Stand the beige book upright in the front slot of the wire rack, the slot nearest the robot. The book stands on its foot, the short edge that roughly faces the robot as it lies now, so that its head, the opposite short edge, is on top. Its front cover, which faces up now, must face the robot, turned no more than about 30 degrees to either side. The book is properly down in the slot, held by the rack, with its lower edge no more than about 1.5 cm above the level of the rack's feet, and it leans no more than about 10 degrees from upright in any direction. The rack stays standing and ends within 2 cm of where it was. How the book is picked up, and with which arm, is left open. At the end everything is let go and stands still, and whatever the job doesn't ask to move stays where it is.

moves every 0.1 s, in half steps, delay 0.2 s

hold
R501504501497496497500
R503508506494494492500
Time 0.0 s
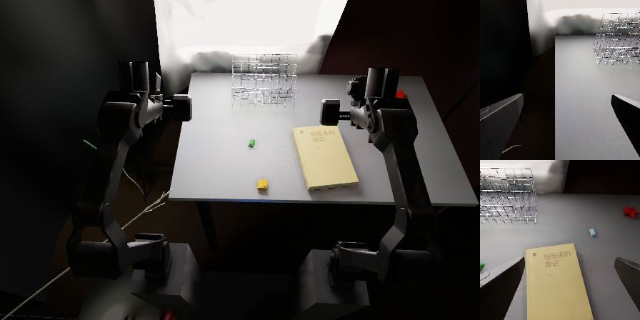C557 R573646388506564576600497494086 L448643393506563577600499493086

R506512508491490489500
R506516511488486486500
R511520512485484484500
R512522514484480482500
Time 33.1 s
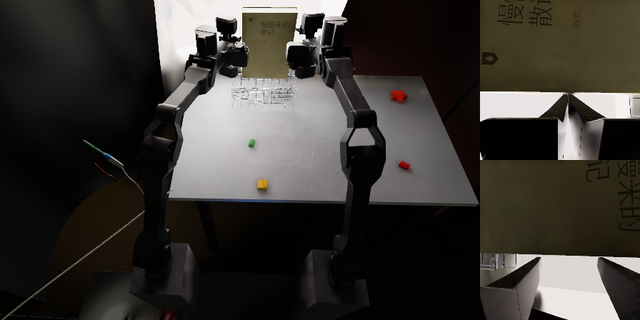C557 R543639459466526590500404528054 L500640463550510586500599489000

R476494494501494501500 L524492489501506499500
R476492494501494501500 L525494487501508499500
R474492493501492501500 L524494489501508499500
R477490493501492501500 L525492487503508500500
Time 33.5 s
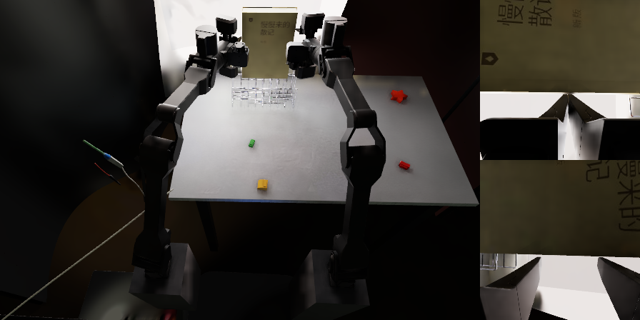C557 R543639459466526590500404528054 L500640463550509586500599489000

R476492494501494501500 L525492487503508500500
R476492494501494501500 L525492487501508499500
R476492494501492501500 L524494489500506500500
R474494493501492501500 L524494489500506500500
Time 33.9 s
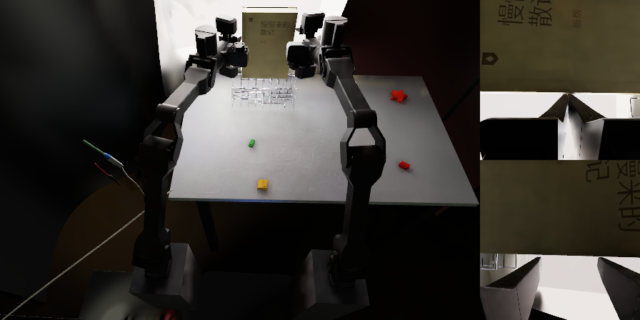C557 R543639459466526590500404528054 L500640463550509586500599489000

R474492493501494501500 L525492487501508499500
R476496494501494501500 L524492489501508499500
R476492494501492501500 L525494487503508500500
R476494494501492501500 L525490487503508500500
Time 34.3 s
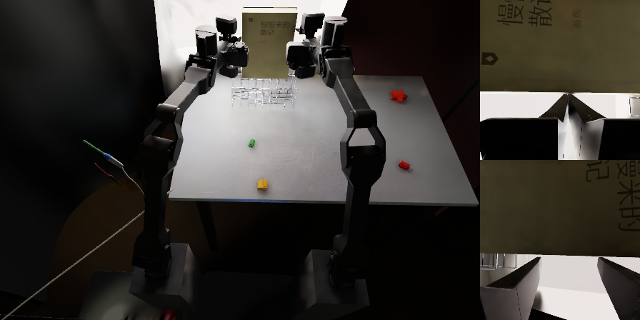C557 R542639459465526590500404528054 L500640463550510586500599489000

R477492493501494501500 L525494487501508499500
R476494494500494500500 L524492489501506499500
R474492493501494501500 L524494489501506499500
R476492494501494501500 L525494487500508500500
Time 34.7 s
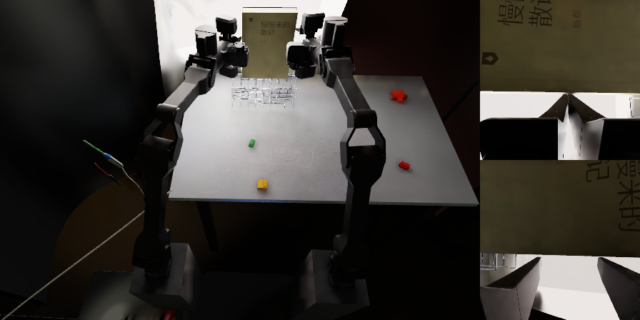C557 R543639459465526590501404528054 L500640463550509586500599489000

R474494493501492501500 L525492487500508500500
R476494494501492501500 L525492487503508500500
R476494494501494501500 L525492487503508500500
R476492494501494501500 L525492487501508499500
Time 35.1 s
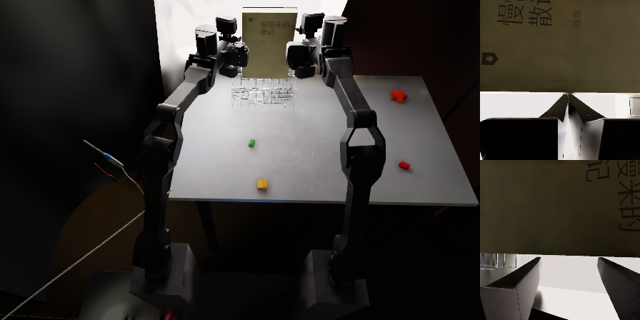C557 R543639459466526590501404528054 L500640463550510586500599489000

R474494493501492501500 L525492487501508499500
R477492493501492501500 L524492489501506499500
R476494494501494501500 L524492489501506499500
R476494494501494501500 L525494487503508500500
